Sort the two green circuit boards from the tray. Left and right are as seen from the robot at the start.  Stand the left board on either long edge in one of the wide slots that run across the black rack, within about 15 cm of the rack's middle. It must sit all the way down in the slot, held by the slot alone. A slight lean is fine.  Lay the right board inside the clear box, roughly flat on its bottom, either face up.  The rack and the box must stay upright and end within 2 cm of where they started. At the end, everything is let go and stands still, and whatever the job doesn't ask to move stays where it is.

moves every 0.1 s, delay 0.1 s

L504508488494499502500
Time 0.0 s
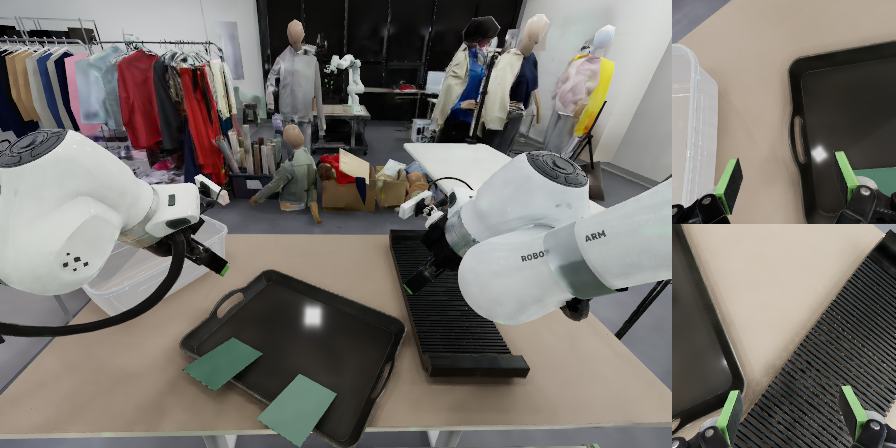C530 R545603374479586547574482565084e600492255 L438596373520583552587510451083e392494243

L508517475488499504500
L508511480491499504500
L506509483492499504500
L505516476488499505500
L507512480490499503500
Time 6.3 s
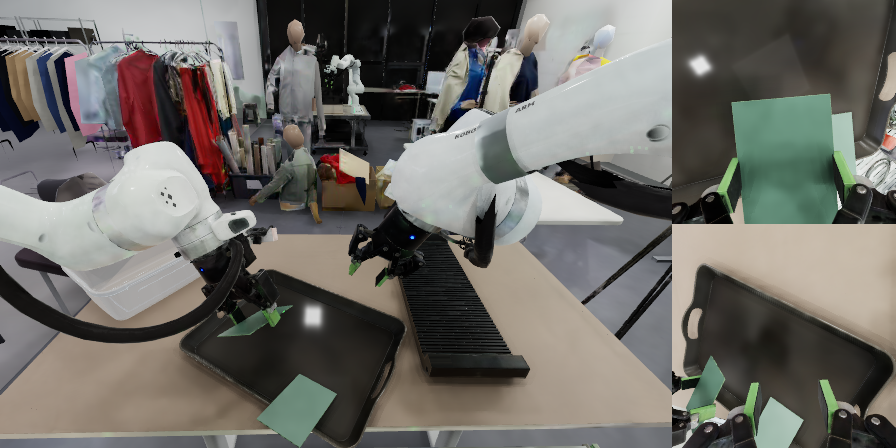C530 R513595365457589515589545494052e596492262 L469611347545588484583452472080e400494263

R477494495489513510492 L527488511492495483490
R478495496490512510500 L525488510492495483490
R487497498494507505500 L515492506495498490490
R488497498495506504495 L513493505496498492490
R488496498494507505495 L514491505496497491490
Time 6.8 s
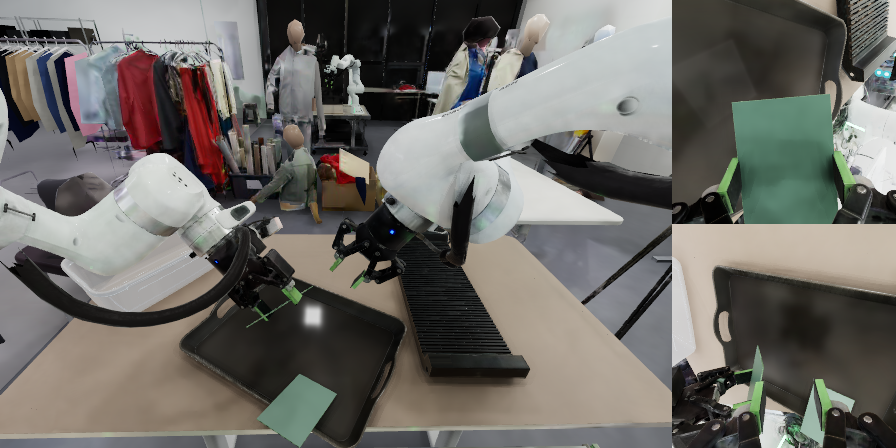C530 R504593362447584510579553469044e594492264 L480606352566572478570430485080e402496271

R486497497494507506500 L515492506496497489490
R491498499496505504500 L509496505497498493490
R492498499497504503500 L505497503498499497490
R492497499496505503500 L502497501
R491498499496505504500
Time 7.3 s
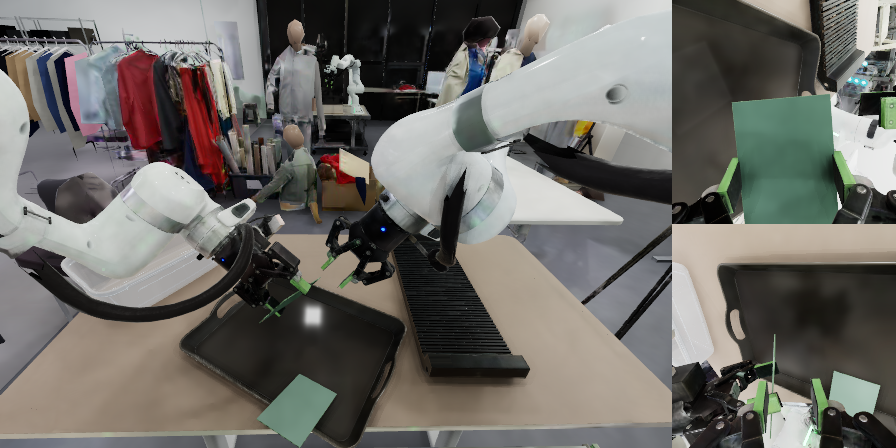C530 R499592361442581509571555456039e593492265 L485604354575563478562422492080e403496275

R492498500497504504500
R492498500497504503500
R492498499497504503500
R494498500498503502500
R498499501
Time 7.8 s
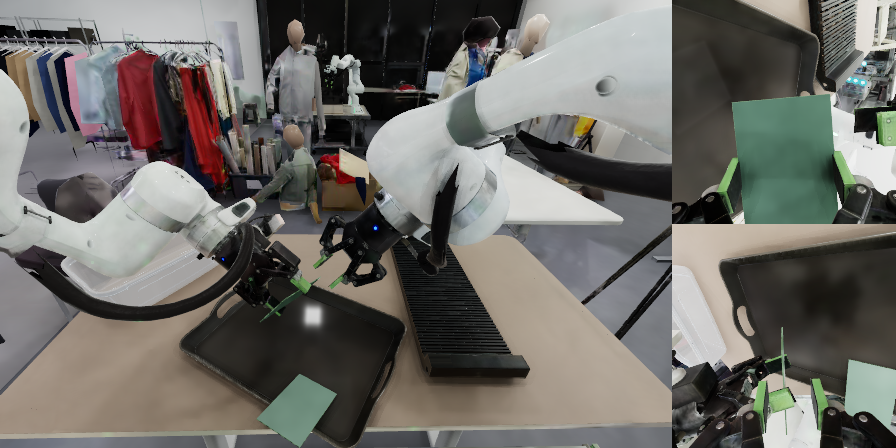C530 R495591360438578508564556447039e592493265 L485603354575562477562422492080e403496275

hold
hold
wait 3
R495507501501500500490
R491513502501499500490
R491512501501499500493
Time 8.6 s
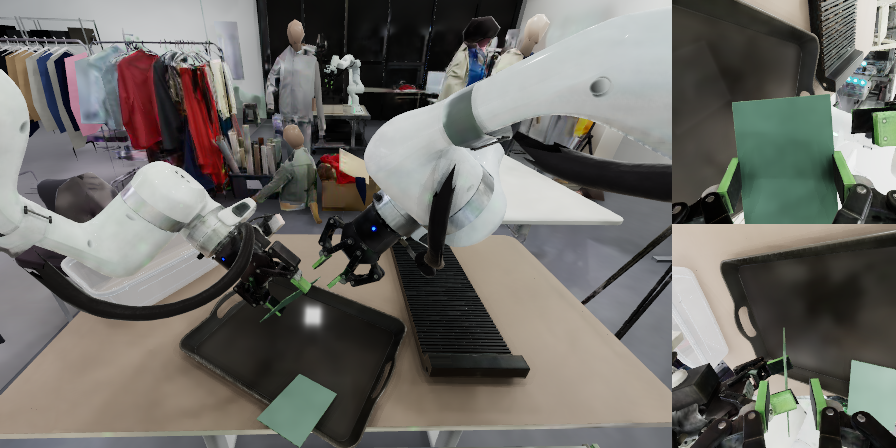C530 R494592360438578508564556447033e592493266 L485603354575562477562422492080e403496275

R492507502500500500493
R494504501500500501493
R493508500500500500493
R496506501
R496503500501500500493
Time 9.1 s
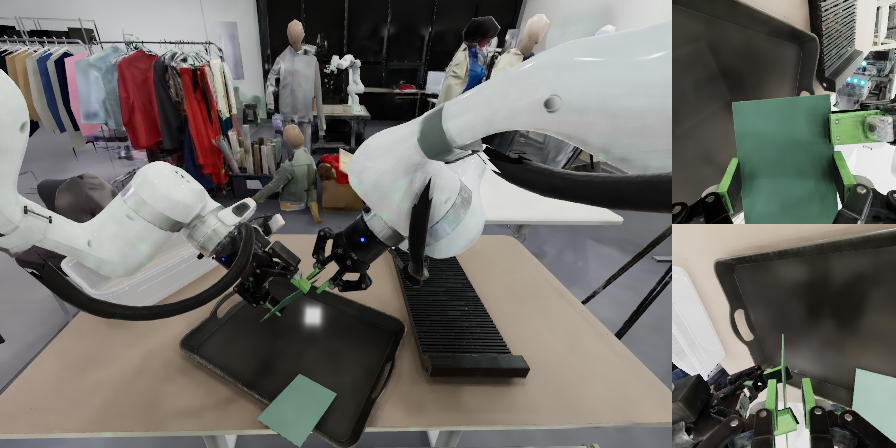C530 R490597361438578508564556447021e588494270 L485603354575562477562422492080e403496275

R496502500500500501493
R495506500500500501494
R495506501
R495504501
R497501500500500500486
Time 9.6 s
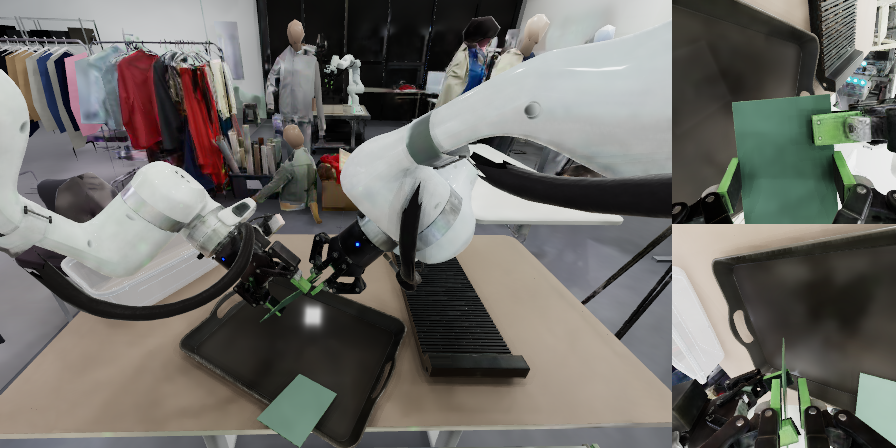C530 R488599361438578508564556447014e587494272 L485603354575562477562422492080e403496275

R499500500500500500486
R500500500500500500489
hold
hold
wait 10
L499500500500500500514
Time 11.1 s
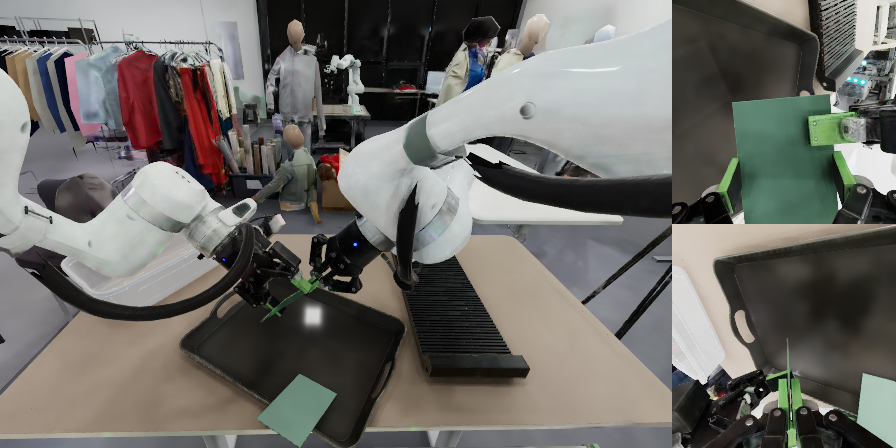C530 R488599362438578508563556447002e586495273 L485603354575562477562422492080e403497275

hold
hold
L499499499
R501497501 L496494499
R505500498500501500498 L488489506501501501500
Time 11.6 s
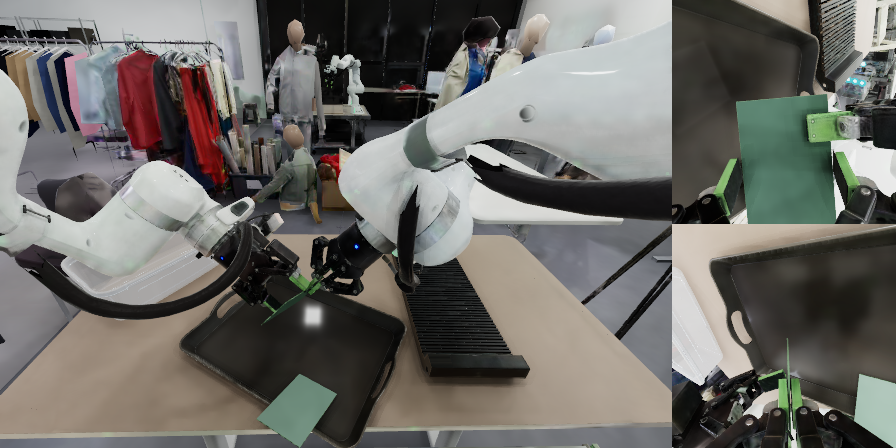C530 R488600361438578508564556447002e587494272 L484603354575562478562422492084e403496274

R521501500498505497498 L485488507503502505500
R532499505497509495498 L490493503504504510500
R538497506496510493498 L497496501504504512500
R535498505495510493498 L497497501505503511500
R534498506495510493498 L494498500505503511500
